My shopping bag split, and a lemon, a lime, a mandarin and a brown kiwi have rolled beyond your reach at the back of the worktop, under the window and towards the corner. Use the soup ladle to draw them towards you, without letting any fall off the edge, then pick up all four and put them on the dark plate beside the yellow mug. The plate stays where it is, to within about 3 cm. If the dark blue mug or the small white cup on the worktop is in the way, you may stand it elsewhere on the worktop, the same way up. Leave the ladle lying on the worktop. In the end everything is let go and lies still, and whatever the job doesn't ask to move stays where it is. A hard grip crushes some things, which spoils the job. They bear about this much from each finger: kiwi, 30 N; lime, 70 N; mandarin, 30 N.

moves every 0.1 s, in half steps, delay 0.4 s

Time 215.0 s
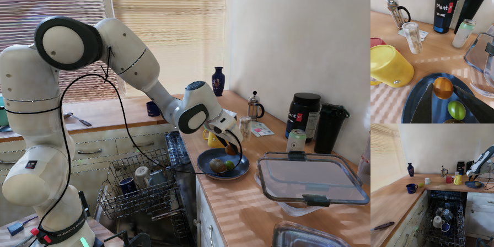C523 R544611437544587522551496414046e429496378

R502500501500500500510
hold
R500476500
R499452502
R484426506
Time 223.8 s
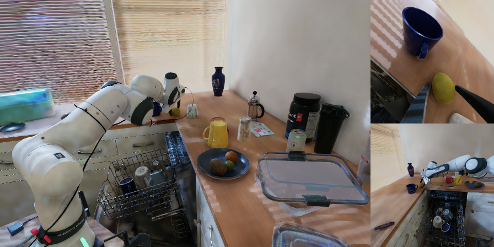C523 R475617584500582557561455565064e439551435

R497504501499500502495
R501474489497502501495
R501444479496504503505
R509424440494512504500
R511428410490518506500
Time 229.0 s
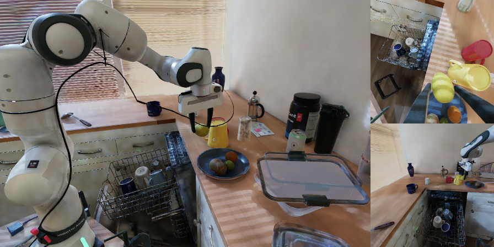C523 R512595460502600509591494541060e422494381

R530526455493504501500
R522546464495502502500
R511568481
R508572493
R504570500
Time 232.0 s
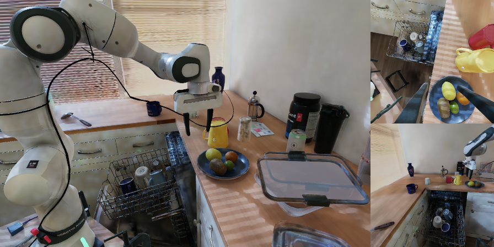C523 R508591446500600499593500536077e415492378

hold
hold
hold
hold
hold
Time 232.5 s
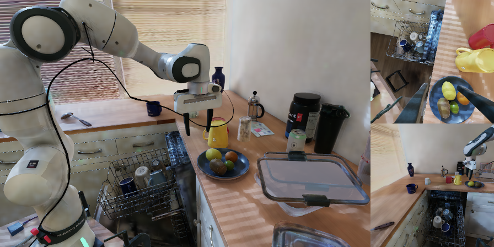C523 R508591446500600499593501536077e415492378

hold
hold
hold
hold
hold
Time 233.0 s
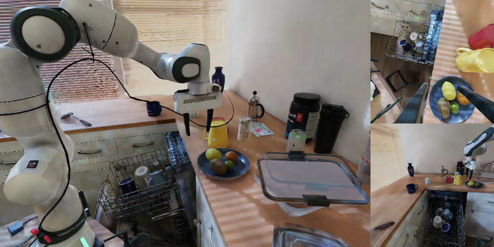C523 R508592446500600499593501536077e415492378

done
